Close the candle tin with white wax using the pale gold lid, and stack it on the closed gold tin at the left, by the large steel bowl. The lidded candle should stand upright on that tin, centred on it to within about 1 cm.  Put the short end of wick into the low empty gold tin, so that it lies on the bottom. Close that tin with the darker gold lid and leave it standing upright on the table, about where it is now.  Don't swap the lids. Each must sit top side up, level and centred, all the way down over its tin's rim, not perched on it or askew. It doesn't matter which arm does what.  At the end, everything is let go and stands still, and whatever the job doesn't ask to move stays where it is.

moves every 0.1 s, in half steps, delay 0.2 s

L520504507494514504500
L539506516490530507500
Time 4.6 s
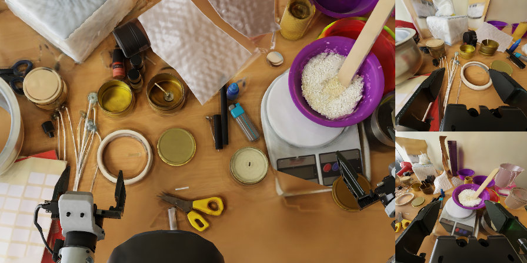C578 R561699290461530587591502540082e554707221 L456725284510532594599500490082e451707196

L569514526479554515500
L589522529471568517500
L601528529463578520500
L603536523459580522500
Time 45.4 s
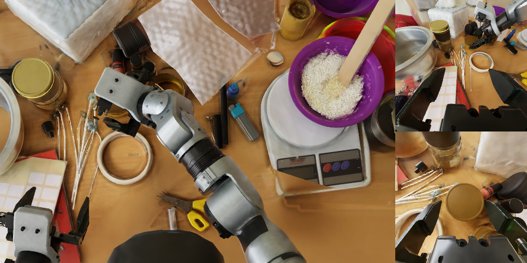C578 R462737318439572533544496590079e513690266 L445717273518548586598500480081e415658227

R498454502
R504436498
R512436495500498500500
R549444477502486506500
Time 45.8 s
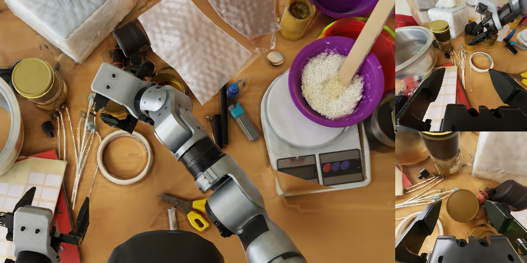C578 R461730318438571533544496590079e516691266 L445717273518548586598500480081e415658227

R584454458503476510500
R615454444505488516500
R614444432507502520500
R610442436507532522500
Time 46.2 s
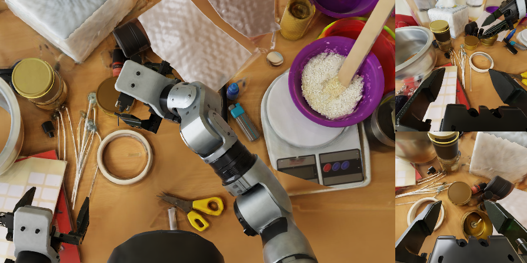C578 R479723312433568529538498592079e529698261 L445717273518548586598500480081e415658227

R607440448507554520500
R586452464507558516500
R579466480505556510500
R547482490504534504500
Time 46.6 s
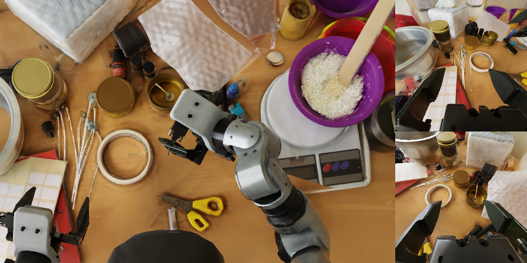C578 R494716302435560547560502580079e540706252 L445717273518548586598500480081e415658227

R526492497502518502500
R514502503500508500500
R512504503498506500500
R510504503
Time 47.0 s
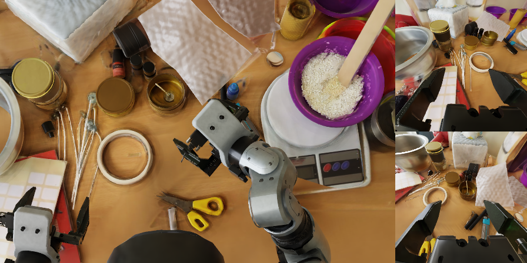C578 R497713301439558554567502574079e540708249 L445717273518548586598500480081e415658227

R510506501
R508504502
R504502500
hold
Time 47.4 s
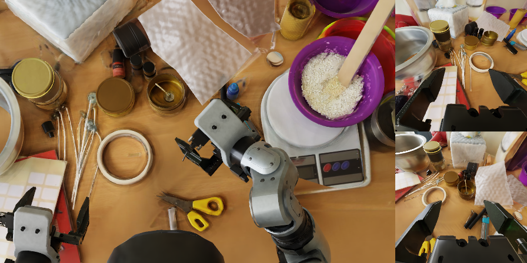C578 R499714301440558555569502573079e540708249 L445717273518548586598500480081e415658227

hold
hold
hold
hold
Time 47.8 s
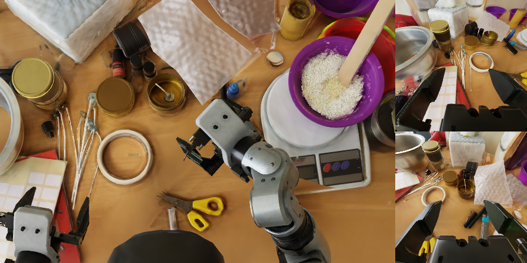C578 R499714301440558555569502573079e540708249 L445717273518548586598500480081e415658227

hold
hold
hold
hold
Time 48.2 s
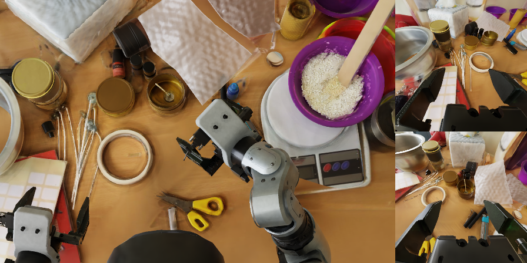C578 R499714301440558555569502573079e540708249 L445717273518548586598500480081e415658227

hold
hold
hold
hold
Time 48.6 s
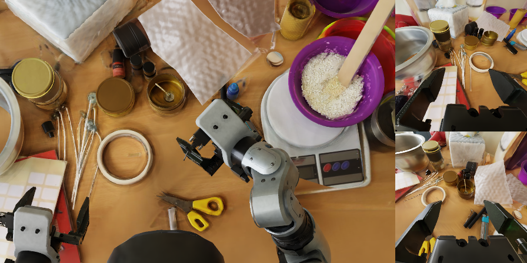C578 R499714301440558555569502573079e540708249 L445717273518548586598500480081e415658227

hold
hold
hold
hold
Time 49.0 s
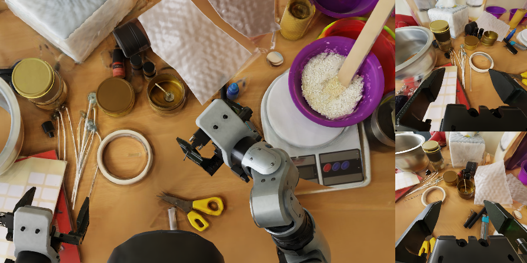C578 R499714301440558555569502573079e540708249 L445717273518548586598500480081e415658227

done
